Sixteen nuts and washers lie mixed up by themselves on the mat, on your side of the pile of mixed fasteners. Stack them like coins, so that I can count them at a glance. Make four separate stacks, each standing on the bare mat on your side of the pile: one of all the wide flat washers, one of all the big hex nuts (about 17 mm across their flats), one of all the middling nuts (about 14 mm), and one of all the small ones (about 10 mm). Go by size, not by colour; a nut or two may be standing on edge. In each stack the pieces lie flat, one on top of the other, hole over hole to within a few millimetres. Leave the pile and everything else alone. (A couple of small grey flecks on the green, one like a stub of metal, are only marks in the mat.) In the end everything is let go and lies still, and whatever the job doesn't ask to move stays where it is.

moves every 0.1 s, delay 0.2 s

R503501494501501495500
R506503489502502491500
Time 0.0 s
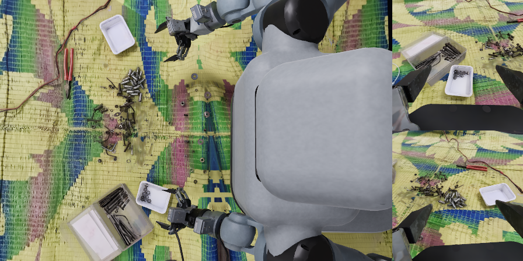C587 R467783328422558475470502596102e601690360 L468784199421559513518501598101e610707169

R508501478502503488500
R512502473503503486500
R512500465502502488500
R513501463501502489500
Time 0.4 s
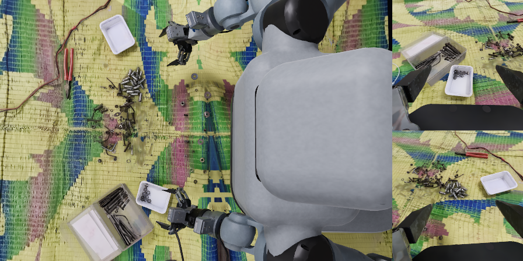C587 R472786323434572482476502597102e600691359 L468784199421559513518501598101e610707169

R511501468500502491500
R510500468501502492500e487514503
R513503467502502491500e483517504
R515504462501501491500
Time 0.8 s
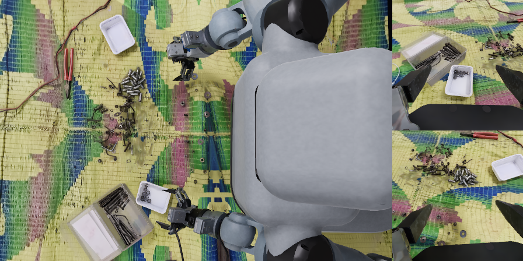C587 R478788312445582487481503598102e598697358 L468784199421559513518501598101e610707169

R508501475500501495500
R508501475500501495500e469508519
R513504472502501492500e453513525
R516504463502500490500
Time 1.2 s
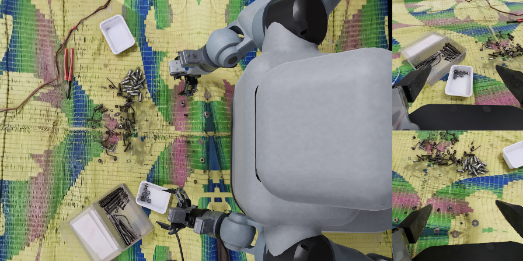C587 R483790302454588490485503599102e590704359 L468784199421559513518501598101e610707169

R508501475500500494500
R506501475500500495500e472518500
R513505473502502492500e466526494
R514505468502501492500
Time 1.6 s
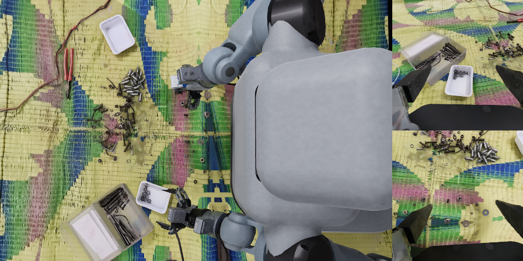C587 R488791291464593493487502599102e576711362 L468784199421559513518501598101e610707169

R508503476501500495500
R507503481500500495500e479515493
R507503485501501495500e477513495
R505502485501500497500
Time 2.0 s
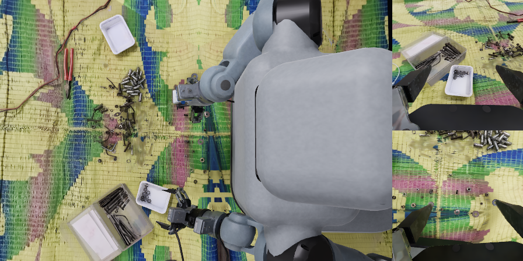C587 R494793282474596495489502599102e568720357 L468784199421559513518501598101e610707169

R504502486500500497500
R505503489500500497500e481507498
R502502494e476501507
R501501497502500499500
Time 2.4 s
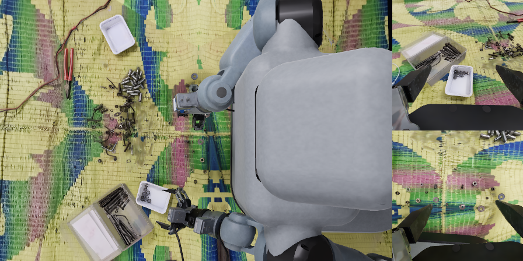C587 R496794276479598496490502600102e562724355 L468784199421559513518501598101e610707169

R502501496502500497500
R503502492500501496500e477504500
R502502494500501497500e456495513
R500501497502500498500
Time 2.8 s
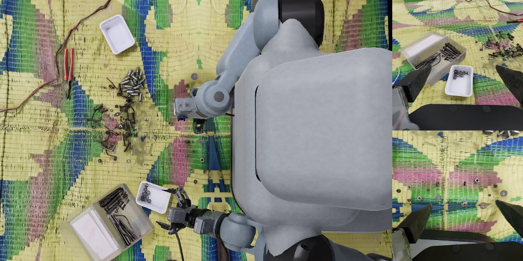C587 R497794273483598497492502600102e552725356 L468784199421559513518501598101e610707169

hold
R496500503502498501500
R499501502e508502498
Re515505497
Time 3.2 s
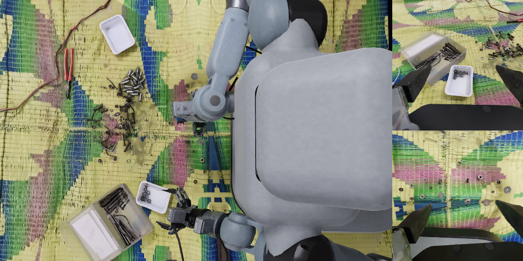C587 R497794273484599498492501600102e536722360 L468784199421559513518501598101e610707169

hold
hold
Re507502499
Re508502499
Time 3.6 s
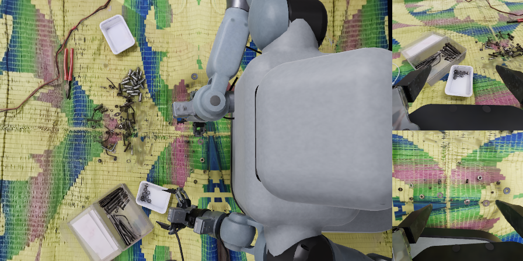C587 R497795272484599498492501600102e537722360 L468784199421559513518501598101e610707169

Re507502499
Re506502499
Re506502499
Re506502499
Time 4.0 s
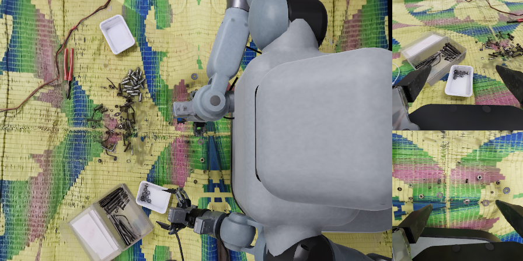C587 R498795273484599498491501600102e537722360 L468784199421559513518501598101e610707169

R501504495500500500460
R503508490500500499460
R507514483500500497460e481507489
R507518480500499497466e482510484
R507523478501499498478
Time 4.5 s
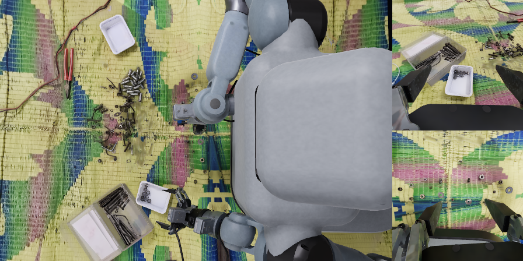C587 R499798269486599498492501600061e535725357 L468784199421559513518501598101e610707169

R508527477500500497489
R507520484
R507522487501500498500
R507527483500500498500e492509483
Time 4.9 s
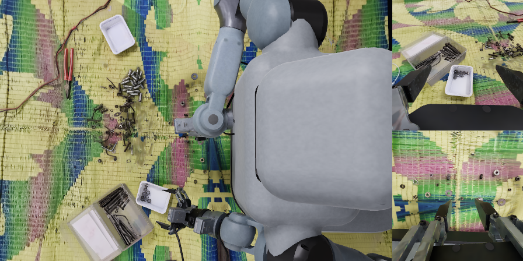C587 R501806262489599498492501600040e531729350 L468784199421559513518501598101e610707169

R508522486e490505488
R504523491501499498500
R504529487501499497500
R504523490
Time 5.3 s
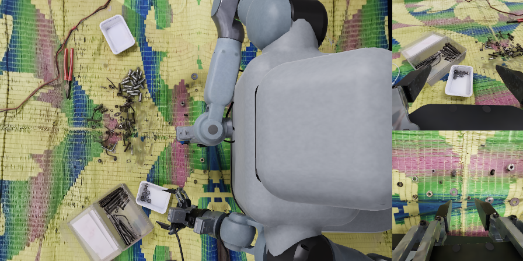C587 R503815256491600499492500600040e529732345 L468784199421559513518501598101e610707169

R503522495500500498500
R503523494500500498500
R503519496
R503516497500500498500
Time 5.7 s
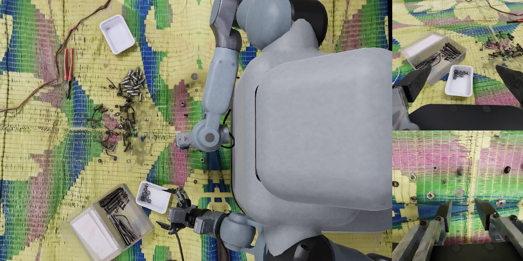C587 R504825253494600499492500600040e528734341 L468784199421559513518501598101e610707169

R503515497500500497500
R502512498
R500509497500500498500
R499508498e492499498
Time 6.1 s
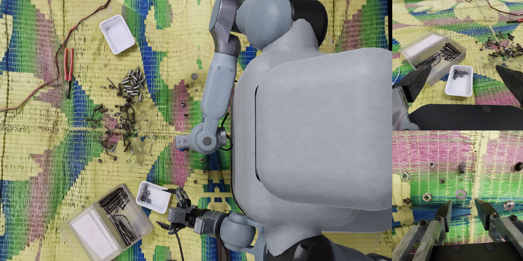C587 R505831252497600500492500600040e528735338 L468784199421559513518501598101e610707169

R499507498e491499499
R500507499500499499500
R501507499
R500504499
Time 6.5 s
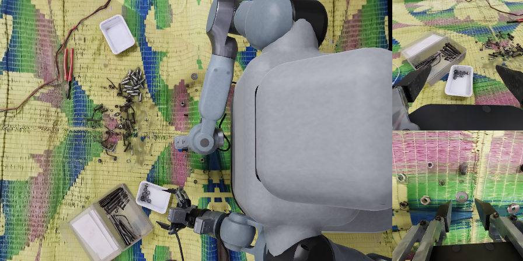C587 R505834252499600500492500600040e526735337 L468784199421559513518501598101e610707169

R501503498
R501504497
R501503498
R501502499
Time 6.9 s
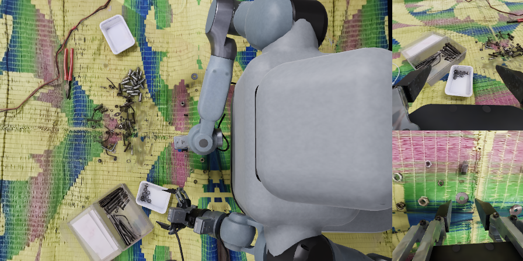C587 R505836252499600500492500600040e526735337 L468784199421559513518501598101e610707169

hold
Re495498501
Re495498501
hold
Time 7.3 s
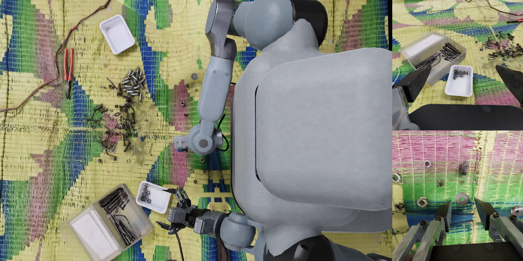C587 R505836252499600500492500600040e525735336 L468784199421559513518501598101e610707169

hold
hold
R500503500
R500506500
R500505500
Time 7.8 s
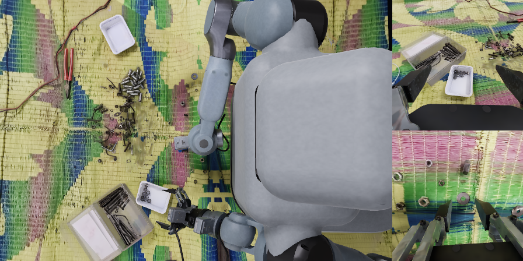C587 R505836252499600500491500600040e524735336 L468784199421559513518501598101e610707169

R499504499
R499503499
R500502500
hold
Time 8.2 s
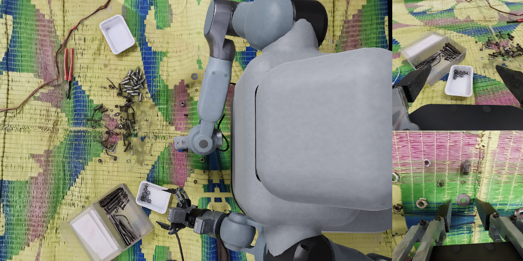C587 R505838252500600500491500600040e524735336 L468784199421559513518501598101e610707169

hold
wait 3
R500501499500500500478
R500501499500500500478
R500501500500500500484
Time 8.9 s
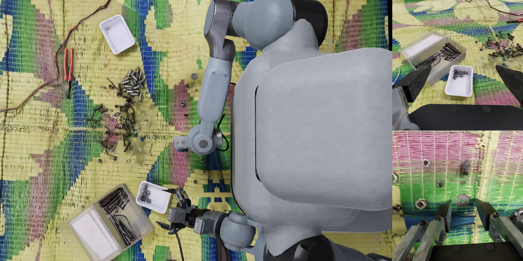C587 R505838252500600500491500600035e524735336 L468784199421559513518501598101e610707169

R500500501500500500495
R500500501500500500495
R500500501500500500495
R500495503500500500505
R501489505
R502486514
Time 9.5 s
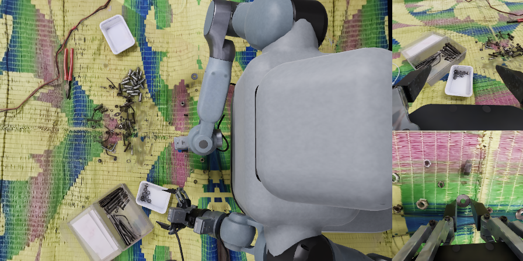C587 R505838252500600500491500600023e524735337 L468784199421559513518501598101e610707169

R502486521
R503490531
R505492533
R505494527
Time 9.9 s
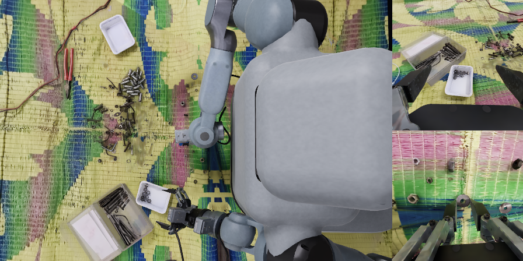C587 R506834259499600500491500600023e525732343 L468784199421559513518501598101e610707169

R504495527
R504496530
R504497529
R504498527
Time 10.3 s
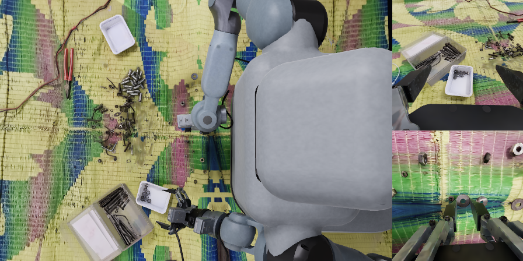C587 R508833273500600500491500600023e528725355 L468784199421559513518501598101e610707169

R505499530
R504500530
R504500526
R504501522e512487514
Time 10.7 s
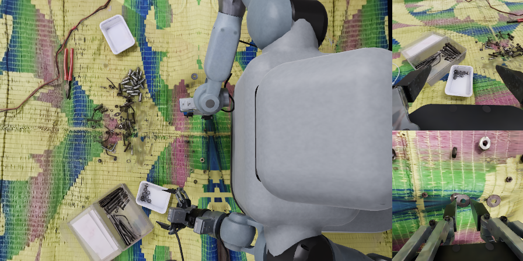C587 R510833285500600500492500600023e531718363 L468784199421559513518501598101e610707169

R504502520e511490511
R503502514
R501502513
R500502512
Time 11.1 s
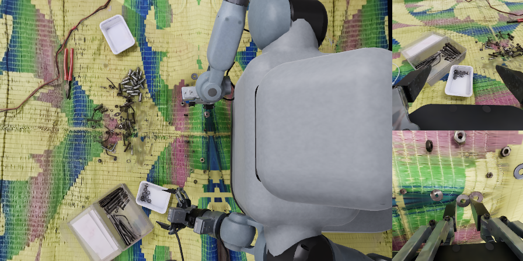C587 R511834292500600500491500600023e534714368 L468784199421559513518501598101e610707169

R500502510
R500503508
R501503507
R501504506
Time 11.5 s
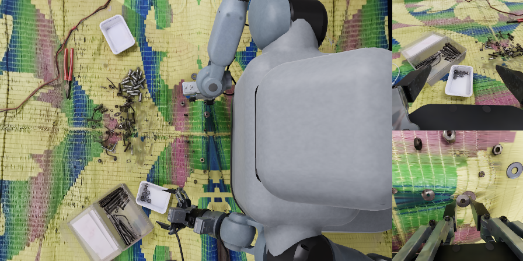C587 R511835296500600499491501600023e535712370 L468784199421559513518501598101e610707169

R501505505
R501505504
R501505502
R501504500
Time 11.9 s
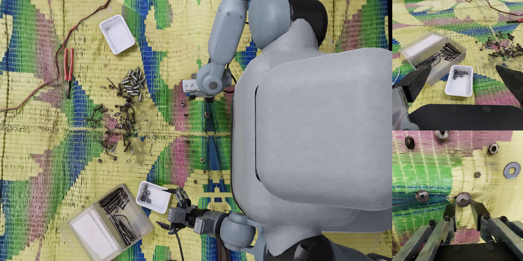C587 R511836298499600500491500600023e535711370 L468784199421559513518501598101e610707169

R501502499
hold
hold
hold
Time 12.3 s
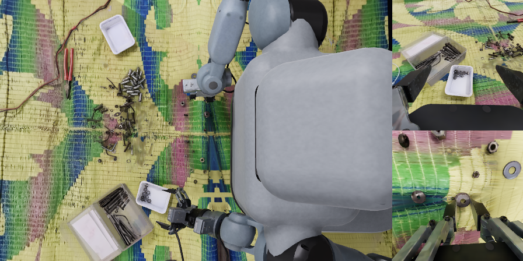C587 R512837299500600500491500600023e535711370 L468784199421559513518501598101e610707169

hold
R500500499500500500514
R500500499500500500514
R498496502500500500511
R496491506
R490490513
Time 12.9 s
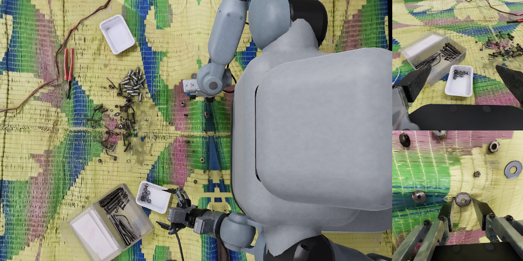C587 R512837298500600500491500600036e535711371 L468784199421559513518501598101e610707169

R484492518
R482495520
R483497520
R483499521
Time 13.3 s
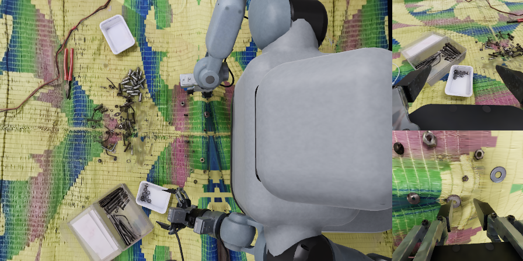C587 R508834304500600500491500600036e534707373 L468784199421559513518501598101e610707169

R483500522
R488500515
R489501513
R490502511
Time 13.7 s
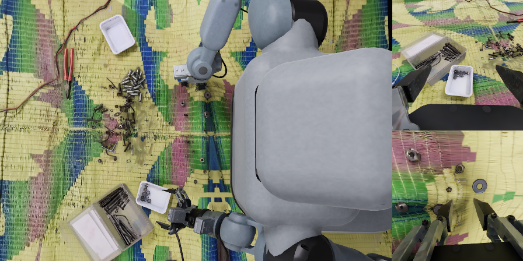C587 R503835311500600500491500600036e534703376 L468784199421559513518501598101e610707169

R490501512
R491501510
R492502509
R493502509e492495502
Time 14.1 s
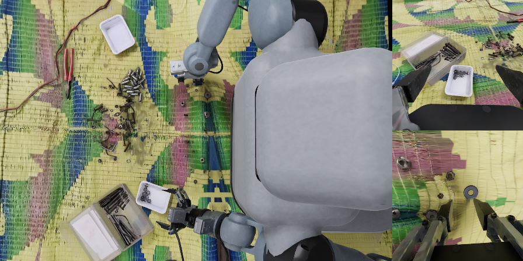C587 R501835314500600499491501600036e533702376 L468784199421559513518501598101e610707169

R494503507e491495501
R496504506
R497505504
R498505501
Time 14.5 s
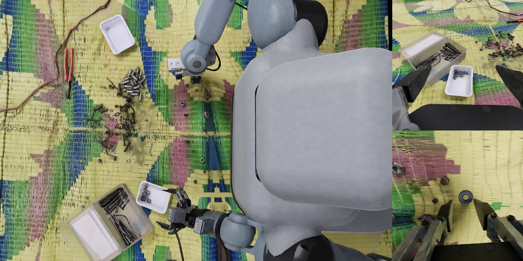C587 R499837316500600500491500600036e531701376 L468784199421559513518501598101e610707169

R499504500
R499502500
hold
hold
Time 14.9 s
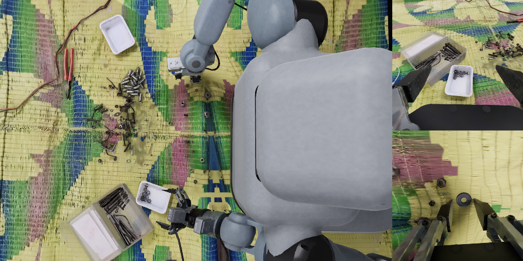C587 R499838317500600500491500600036e531702376 L468784199421559513518501598101e610707169

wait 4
R499500500500500500483
R499500500500500500483
R500500500500500500488
R500500500500500500495
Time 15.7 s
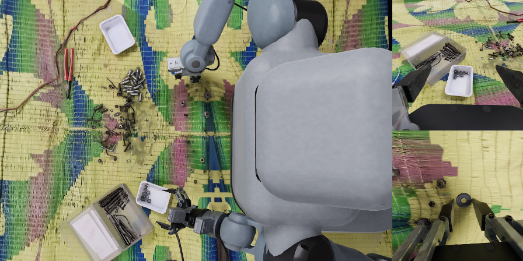C587 R499838317500600500491500600026e531702376 L468784199421559513518501598101e610707169

R500500500500500500495
R500500500500500500495
R502494499500500500505
R503489497
R508488490
R511490483
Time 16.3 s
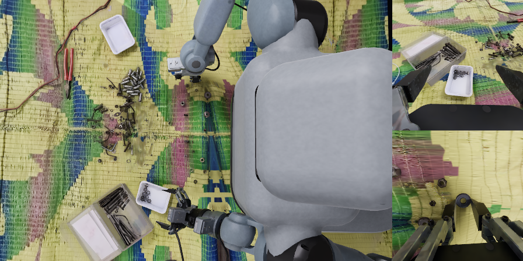C587 R499837316500600500491500600026e531702376 L468784199421559513518501598101e610707169

R515493478
R517495476
R518498477
R517499478
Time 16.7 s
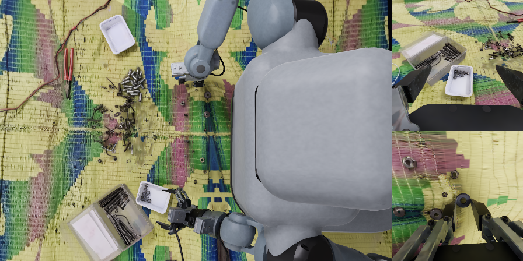C587 R503834309499600500492499600026e531703376 L468784199421559513518501598101e610707169

R511500486
R510501488
R509501490
R509501489
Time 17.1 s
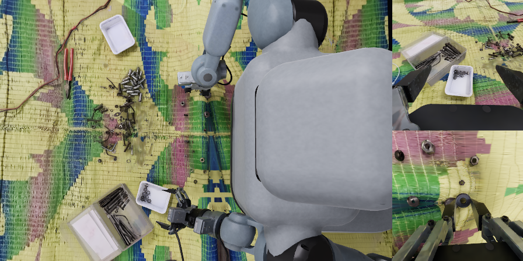C587 R508834304499600500492500600026e532706373 L468784199421559513518501598101e610707169

R507502492
R506502493
R506502495
R505504497
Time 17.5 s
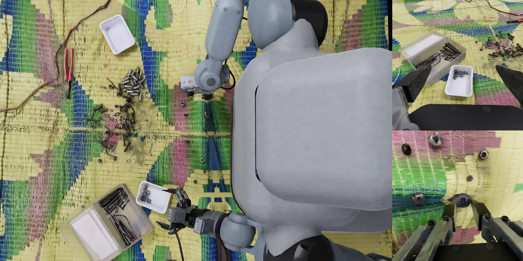C587 R510834299499600500491500600026e532708372 L468784199421559513518501598101e610707169

R504505497
R504506498
R502506500
R501504501
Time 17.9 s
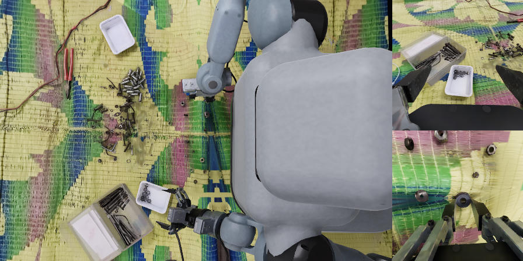C587 R511836298499600500491500600026e532710371 L468784199421559513518501598101e610707169

R501502500
R502501500
hold
hold
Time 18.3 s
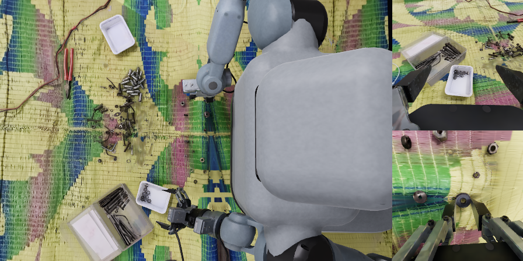C587 R512837298500600500491500600026e532711370 L468784199421559513518501598101e610707169

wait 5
R500500500500500500514
R500501500500500500514
R500496497500500500510
R499491493
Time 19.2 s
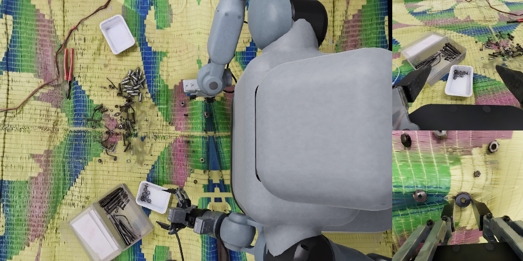C587 R512837298500600500491500600036e532711370 L468784199421559513518501598101e610707169

R499491481
R497493473
R495496468
R494498472
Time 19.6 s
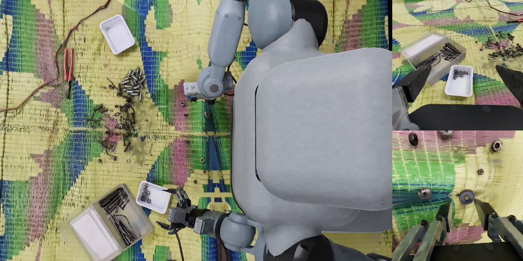C587 R513835293500600500491500600038e532713368 L468784199421559513518501598101e610707169

R495499482
R496501487
R496502488
R496502488
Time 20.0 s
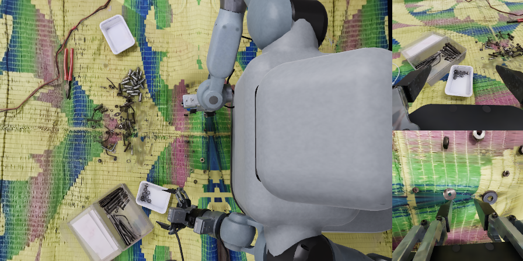C587 R512835285500600500491500600038e531718363 L468784199421559513518501598101e610707169

R496502491e504507493
R497503493e504507493
R499502493
R498504496
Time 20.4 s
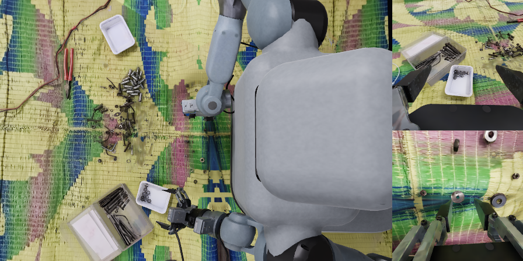C587 R511836280500600500491500600038e531721360 L468784199421559513518501598101e610707169

R497505496
R498505498
R499505498
R499504499
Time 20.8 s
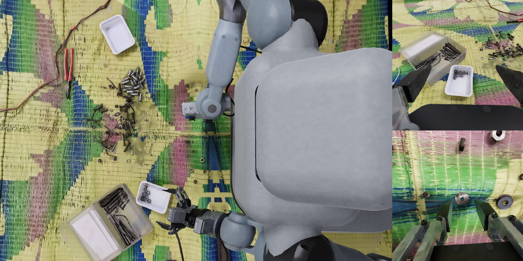C587 R511837279500600500491500600038e531723359 L468784199421559513518501598101e610707169

R500502499
hold
hold
hold
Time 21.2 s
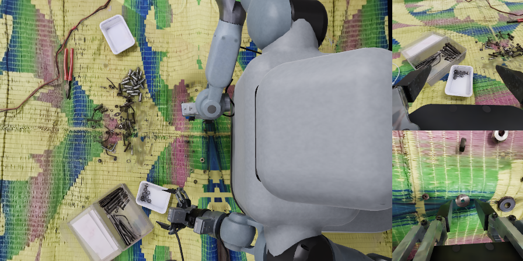C587 R511838279500600500491500600038e531723358 L468784199421559513518501598101e610707169

hold
R500500499500500500480
R500500499500500500480
R500500499500500500485
R500500500500500500495
R500500500500500500495
